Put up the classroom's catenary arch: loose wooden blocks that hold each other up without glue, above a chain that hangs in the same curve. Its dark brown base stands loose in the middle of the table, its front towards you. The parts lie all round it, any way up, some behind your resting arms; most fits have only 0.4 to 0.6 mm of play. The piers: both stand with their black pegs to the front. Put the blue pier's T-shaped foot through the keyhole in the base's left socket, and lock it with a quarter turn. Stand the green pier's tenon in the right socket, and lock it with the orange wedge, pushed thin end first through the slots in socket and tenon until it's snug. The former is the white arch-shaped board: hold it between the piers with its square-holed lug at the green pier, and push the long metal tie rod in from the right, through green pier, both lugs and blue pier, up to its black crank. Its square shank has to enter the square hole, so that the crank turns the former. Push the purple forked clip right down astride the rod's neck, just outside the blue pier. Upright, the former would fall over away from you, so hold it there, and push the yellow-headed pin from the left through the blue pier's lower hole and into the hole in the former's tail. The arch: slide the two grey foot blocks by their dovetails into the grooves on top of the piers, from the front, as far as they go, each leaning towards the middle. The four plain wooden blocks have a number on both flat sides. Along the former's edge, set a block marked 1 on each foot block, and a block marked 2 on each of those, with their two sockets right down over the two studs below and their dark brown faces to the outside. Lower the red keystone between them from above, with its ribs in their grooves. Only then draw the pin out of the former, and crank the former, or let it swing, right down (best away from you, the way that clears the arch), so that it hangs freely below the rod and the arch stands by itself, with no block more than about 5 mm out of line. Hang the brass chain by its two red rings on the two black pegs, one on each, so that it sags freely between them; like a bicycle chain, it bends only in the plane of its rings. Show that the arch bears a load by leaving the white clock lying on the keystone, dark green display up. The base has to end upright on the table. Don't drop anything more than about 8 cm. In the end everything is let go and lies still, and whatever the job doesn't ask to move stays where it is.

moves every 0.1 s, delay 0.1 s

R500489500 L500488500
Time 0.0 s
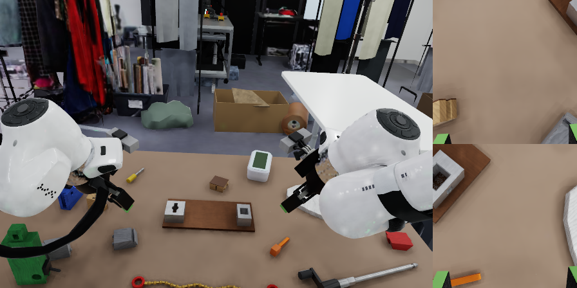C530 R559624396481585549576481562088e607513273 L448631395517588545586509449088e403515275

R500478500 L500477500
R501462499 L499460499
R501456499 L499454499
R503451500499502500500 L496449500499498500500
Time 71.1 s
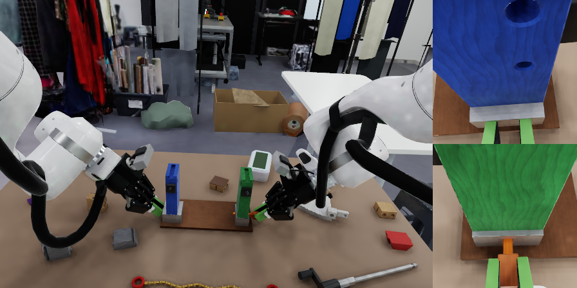C530 R539646405427568502501499600016e594523314 L474646405571571499500500400020e420525312

R495500500500499499490
R495500500
R495500499
R495500500
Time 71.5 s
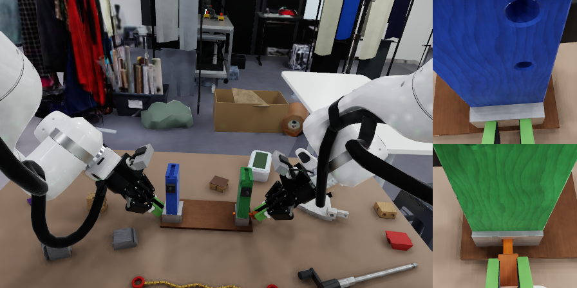C530 R539646405428569501500499600016e594523314 L474646405571571499500500400020e420525312

R495500499
R495500499
R495500499
R495500499
R495500499
R495500499
R495500499
R495500499
R495500499
R495500499
R495500499500500500514
R495500499500500500509
R495500499500500500509
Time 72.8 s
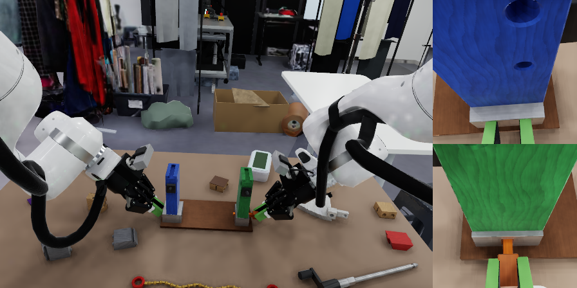C530 R539646405427569501500499600020e594523314 L474646405571571499499500400020e420525312

hold
R502500501
hold
hold
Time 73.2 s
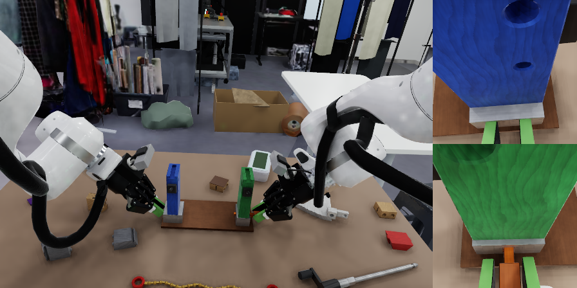C530 R538646405428569501501499600025e594523313 L475646405571571499499499400020e419525312

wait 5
R508492500 L492492500
R517484500 L486483500
R531475500499501498500 L484467496497496499500
R538473499499502496500 L487460492494493498500
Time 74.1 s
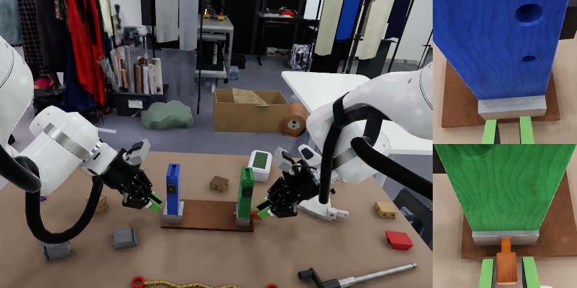C530 R543642405428569502500498600025e596522311 L472641406571570500501499400020e417523309

R537478499498503493500 L494462490492491497513
R533484499498503492500 L498468491491490496513
R525491500499503492500 L500479493493492497511
R527490501499504492516 L502477492494491497500
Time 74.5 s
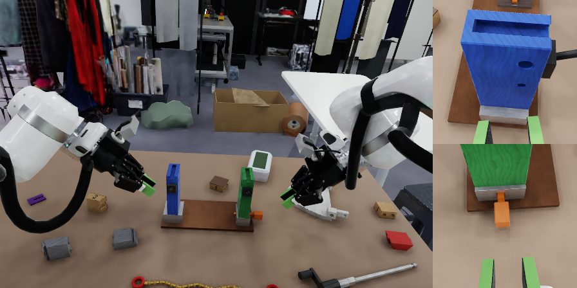C530 R557633406435576503504500600025e602518304 L470625403575566503514488402032e409519300

R531489501499504491516 L503474492492489497500
R526490500499503493513 L504477493494491497500
R525491500499503493500 L503478493493491497500
R529492500498504491500 L504477492491488497500
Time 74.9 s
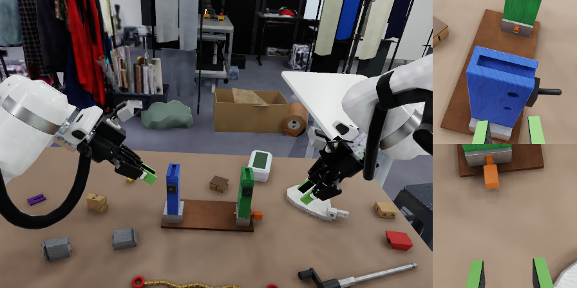C530 R568629407443582505509500600041e605516299 L471615401578562507527477406033e403517291

R524491502499503493500 L504478493495491497500
R522490501499503494500 L504478492494491497500
R526493501499504491500 L504477493490488496500
R534491503499505489500 L508466493490486495500
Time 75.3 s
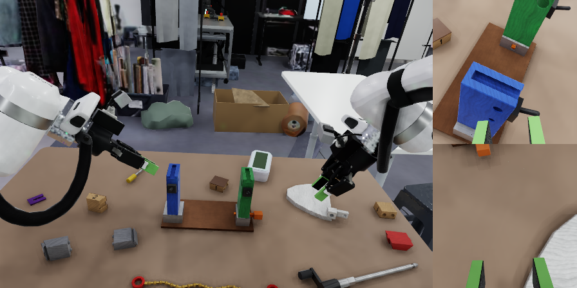C530 R579626407453588506514501599041e607515296 L473606398579559512539465415033e398516284

R531489501499504491500 L506466490490486495500
R528493501499504492500 L505471492490486496500
R527494502499504492500 L506470494490486496500
R519498501499503493500 L507470494490486495500
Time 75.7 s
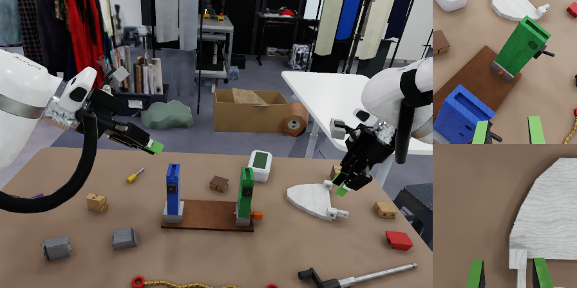C530 R592623409465594507520500598041e609515293 L476591396581555521552450431033e393516274

R512503501499502495500 L506472494490486495500
R506507501499501497500 L506473497490486495500
R506507503500501497500 L508473498490486496500
R504504502 L504485499494492498500
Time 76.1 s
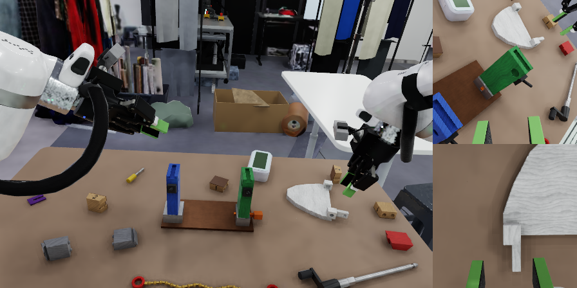C530 R596624409472596507522500597041e609515294 L479578394580553529560437451033e390517266

R503503501 L505488500495493498500
R502503500500501499500 L504488502493491497500
R503503501 L508483501494491497500
R502502501 L504491499497495499500
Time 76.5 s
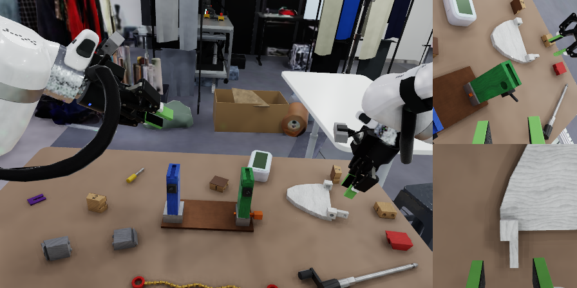C530 R598626409473596507523500597041e609515295 L481572394578552535562430464033e391518264

L503501502498498500500
L506504504498498500500
L509502505
R501501500 L509501504499498499500
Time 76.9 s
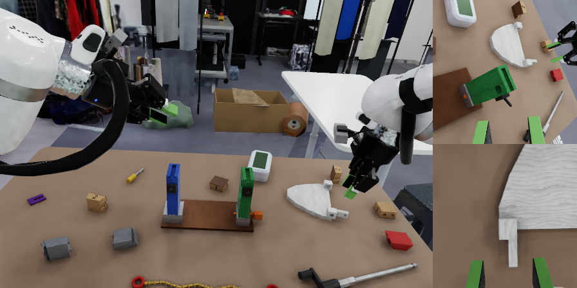C530 R598626409474596507523500597041e609515295 L484571395577553536563429469033e392517264

L507501503
R501501500500501499500 L507502503499498499500
L507502504
L505501503
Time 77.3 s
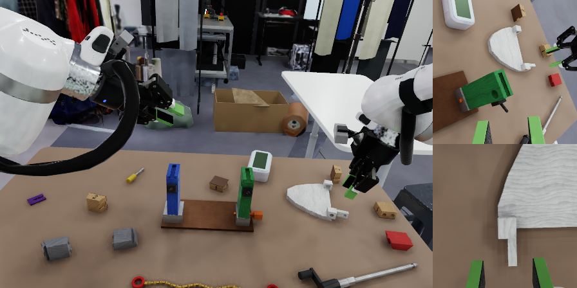C530 R598626409474596507524499597041e609515295 L486571396577552537563428471033e393517266

L502500502
hold
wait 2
R496514501
R492527502
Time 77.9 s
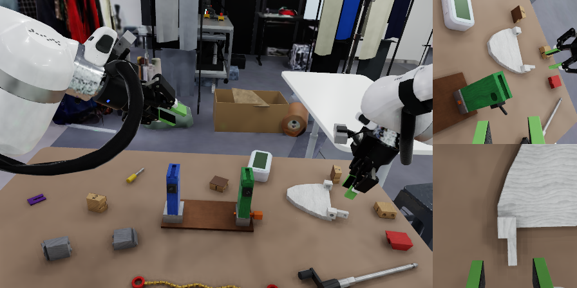C530 R598627409475596507524499597041e608515296 L487571397577552537563428472033e394517266

R490534503
R492527504
R495517503
R495514502
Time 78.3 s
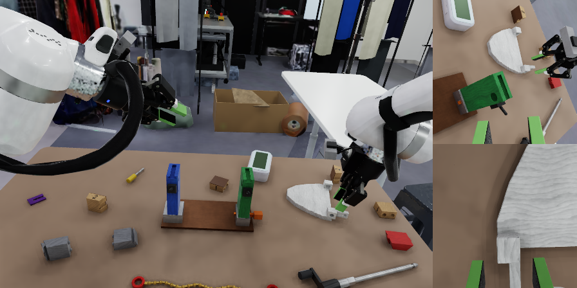C530 R595638410475597507524499597041e606517301 L487571397577552537563428472033e394517267

R495513502
R496511502
R498507501
R498506501
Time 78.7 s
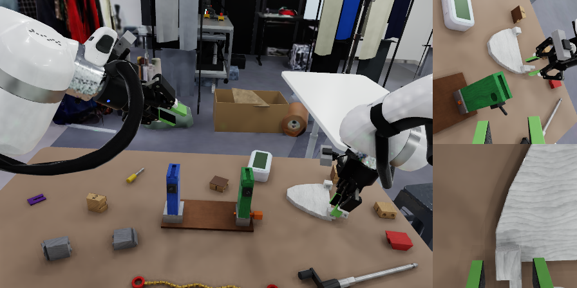C530 R594643411475597507524499597041e604518305 L487571397577552537563428472033e394517267

R497507501
R497507501
R498505501
R498503501
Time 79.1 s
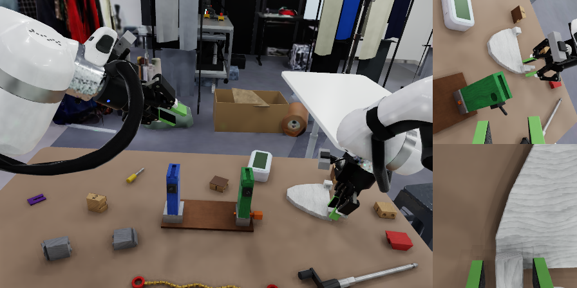C530 R593646411475597507524499597041e603519306 L487571397577552537563428472033e394517267

R498503501
R499503501
R499501501500500500460
R499500501500500500460
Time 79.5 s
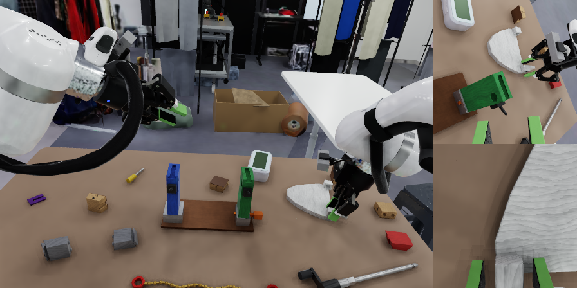C530 R593647411475597507524499597039e603519307 L487571397577552537563428472033e394517267

R499500501500500500462
R499500501500500500472
R500500500500500500478
R500500500500500500478
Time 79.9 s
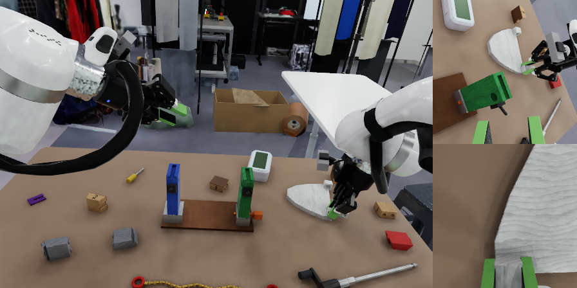C530 R593647411475597507524499597022e603519306 L487571397577552537563428472033e394517267

R500488500500500500478
R500476500
R493459498501500503490
R487453495502501505490
R472455491505502509490
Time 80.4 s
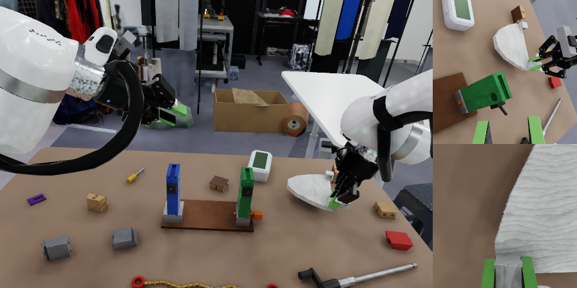C530 R591635411472596508525499597022e605517300 L487571397577552537563428472033e394517267

R461460488508503513490
R452466486509504516490
R453469488509505516490
R460476490508504514490
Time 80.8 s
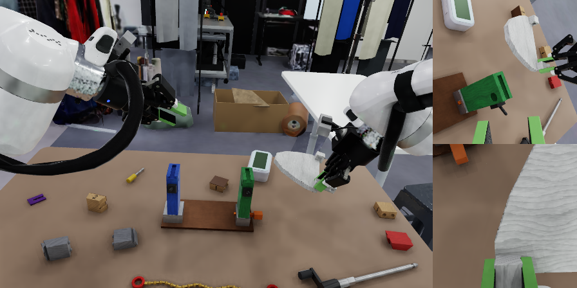C530 R574619407456587520531494595022e610514286 L487571397577552537563428472033e394517267

R467481491507504512490
R472484491505504511490
R479487495504502507490
R478486494503501507490
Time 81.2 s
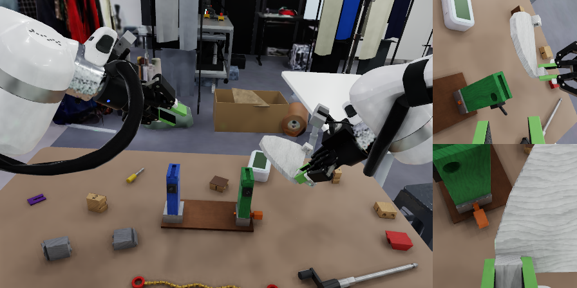C530 R560611404443577530537492592022e612513278 L487571397577552537563428472033e394517267

R475485492503502509490
R469481489504503512490
R480487492503503508490
R481489491502501507490
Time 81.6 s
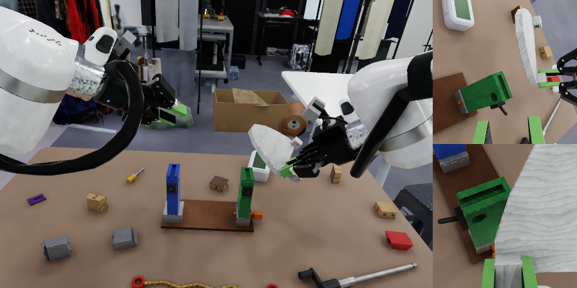C530 R549605401435568534541494591022e615513275 L487571397577552537563428472033e394517267

R476486489501501508490
R468482484501502510490
R480488489501502506490
R482492487501501503490
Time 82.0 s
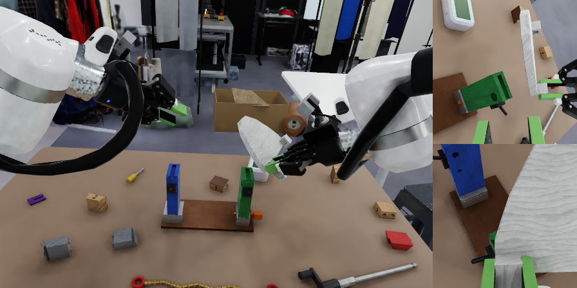C530 R539600396428559536544498590022e617514272 L487571397577552537563428472033e394517267

R479492482500500503490
R471490476500500504490
R482494483
R482496487500501502490
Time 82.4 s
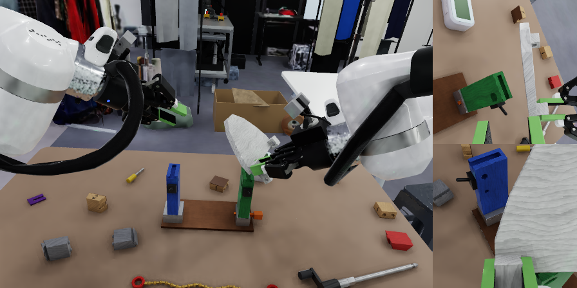C530 R530597389426556536544500590022e618514270 L487571397577552537563428472033e394517267

R477495486500501503490
R471494483
R478495488500501502490
R485496492
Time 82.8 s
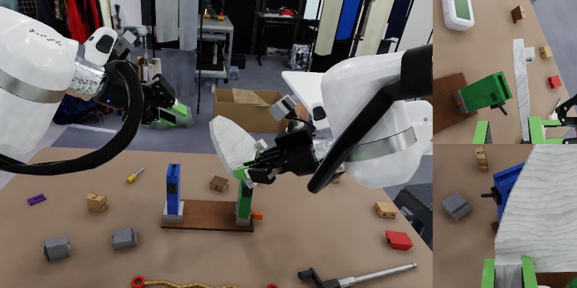C530 R520595383424554536545503589022e618514269 L487571397577552537563428472033e394517267

R487497494
R488498494500500501490
R490498496
R494498498
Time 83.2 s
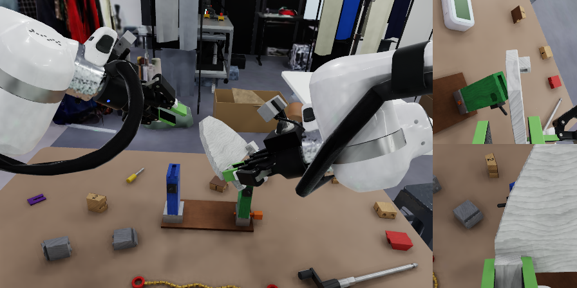C530 R514595380423553536545505589022e617514270 L487571397577552537563428472033e394517267

R494497497
R493498496500501501490
R494498497
R494498498
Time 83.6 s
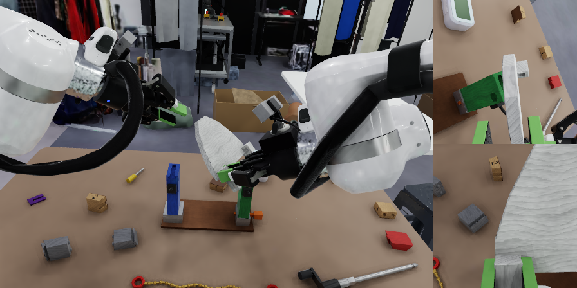C530 R512594378423552536545506589022e616514270 L487571397577552537563428472033e394517267

R496498499
R498498500
hold
hold
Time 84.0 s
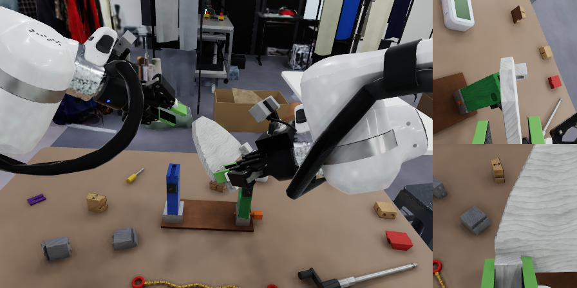C530 R510594378423552536546505589022e616514270 L487571397577552537563428472033e394517267

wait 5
L512508505499500500500
L521515510
L525517513499499499500
L513507508
L508502503
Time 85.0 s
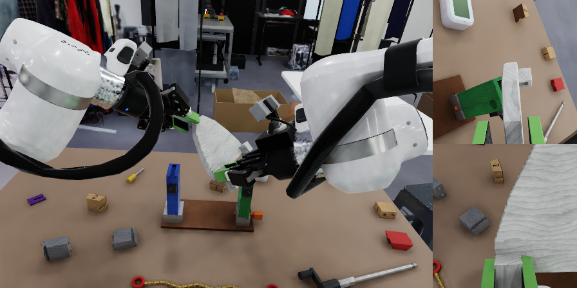C530 R510594378423552537546505589022e616514270 L495577400577553537563427473033e398516274

L508504503
L512508505
L510506506
L507503504
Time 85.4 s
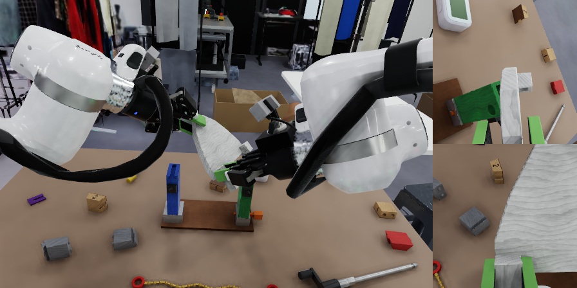C530 R510594378423552537546505589022e616514270 L498579402577553537563427473033e401515277

L505503502
L506504502
L505502502
L505501502499500499500
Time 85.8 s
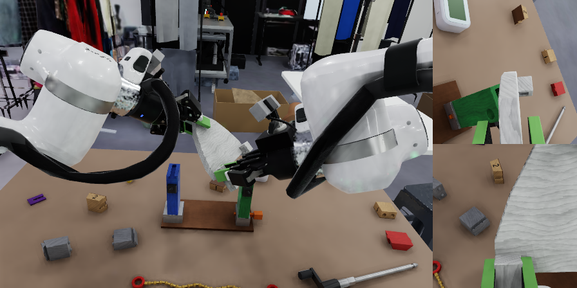C530 R510594378423552537546505589022e616514270 L500581403577553537563427473033e402515279

L504501502
L504501502
L502501501
L501500500500500500467
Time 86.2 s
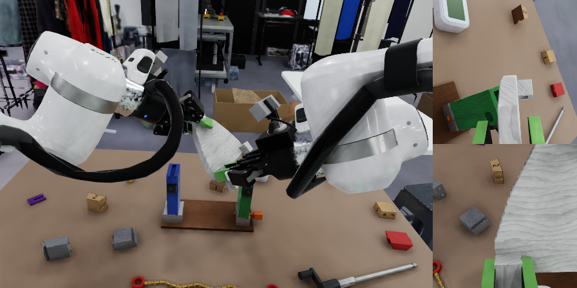C530 R510594378423552537546505589022e616514270 L502582404577553536563426474033e404515280

L501500500500500500467
L501500500500500500470
L501500500500500500480
L500500500500500500485
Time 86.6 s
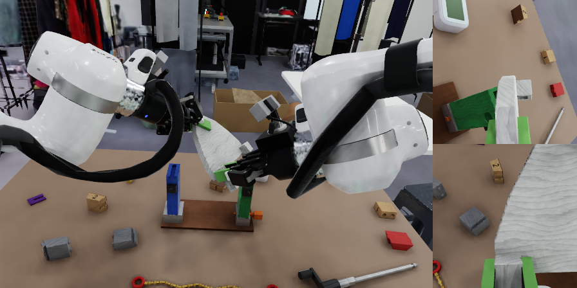C530 R510594378423552537546505589022e616514270 L502582404577553536562426474015e404515281

L500500500500500500485
R500500500500500500514 L500500500500500500485
R500500500500500500512
R500500500500500500512
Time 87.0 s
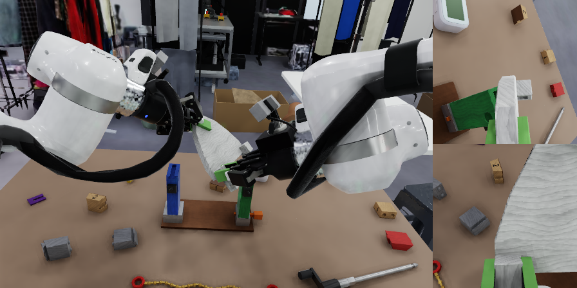C530 R510594378423552537546505589025e616514270 L502582404577553536563426474015e404515281

R501501500500500500506
hold
hold
hold
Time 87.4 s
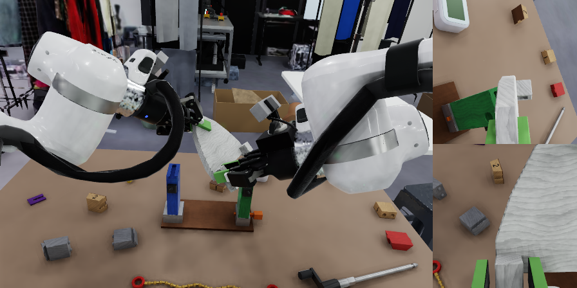C530 R511594378423552537546505589034e616514270 L502582404577553536563426474015e404515281

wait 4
R509494496
R518488491
R526486490493501501500
R527491491486501501500
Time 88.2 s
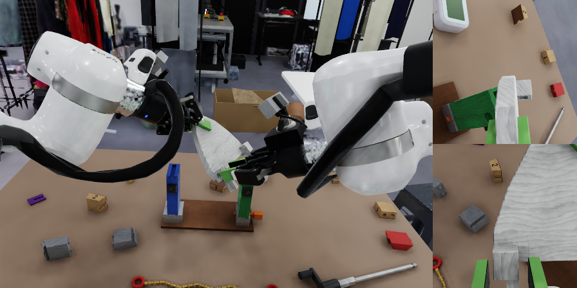C530 R515590376423552536546507588034e620515266 L502582404577553536563426474015e404515281

R521500499482502499511
R515503503481503499511
R510505504481503499508
R510505506481504498500
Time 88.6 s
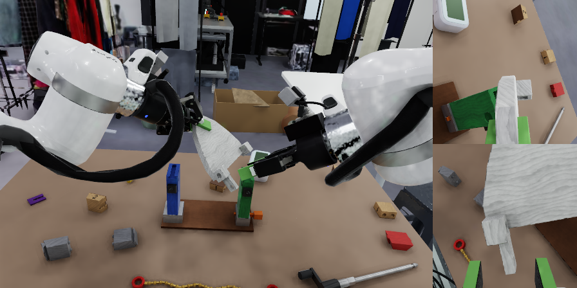C530 R523590375423559525549529582045e622516261 L502582404577553536563426474015e404515281

R510505507481505497500
R508506506481505496500
R508507506482505495500
R508507507482506495500
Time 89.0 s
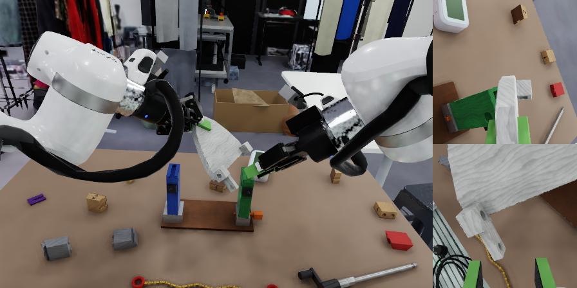C530 R527593377427567513556549567044e618515265 L502582404577553536563426474015e404515281

R507506507483507494500
R508506507483507493500
R508507508484508492500
R507506507485509492500
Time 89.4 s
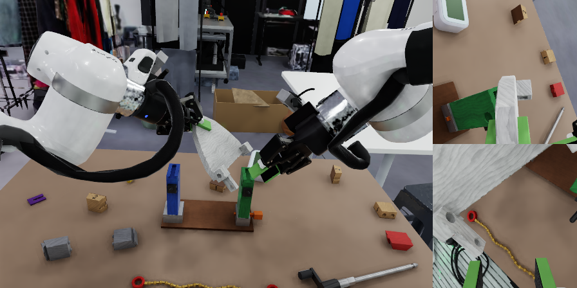C530 R531596380433574502566558547044e613513271 L502582404577553536562426474015e404515281

R506507507485510491500
R506507507485509490500
R507507508487510489500
R507508508488511489500
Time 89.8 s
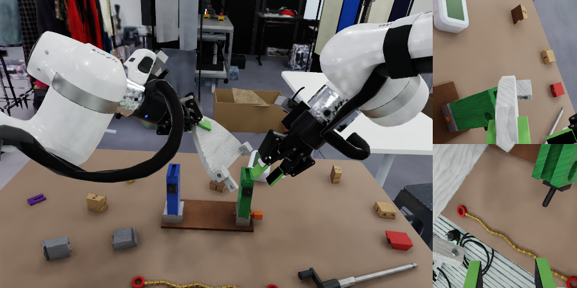C530 R533599383442582493579557523044e609513278 L502582404577553536562426474015e404515281

R508507506489512489500
R508507506489513489500
R508507506491513488500
R507507504492513488500
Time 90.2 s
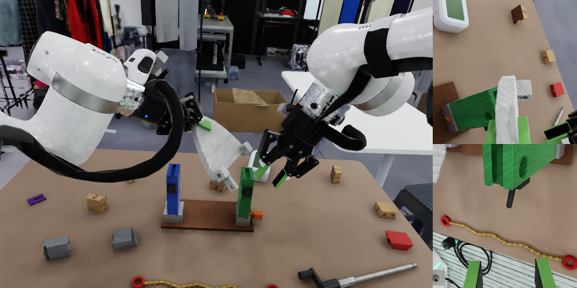C530 R537603385454588489589547499044e606513283 L502582404577553536562426474015e404515281

R508507503493514488500
R510508503494515488500
R509508503495515487500
R508507502496515487500
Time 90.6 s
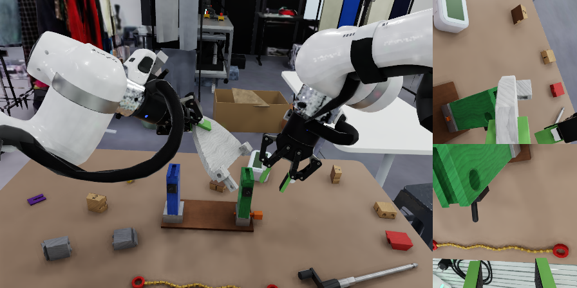C530 R540606386466593487592530476044e604514286 L502582404577553536562426474015e404515281

R509507500497515488500
R511507499498516488500
R511508497500516488500
R511508495501516488500
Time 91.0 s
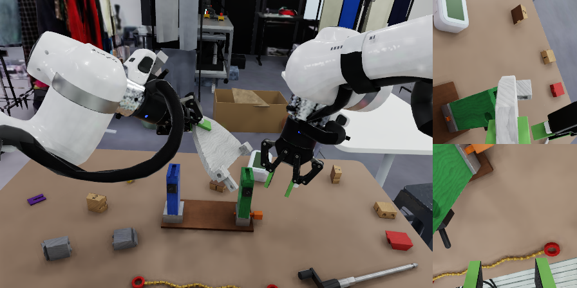C530 R544610386480597489588513454044e603514286 L502582404577553536562426474015e404515281

R512508492502516489500 L501499500503503501490
R513508491502517489500 L501498500505506502490
R513507490503516491500 L502497501507509503490
R512507488504514491500 L502497503509511505490
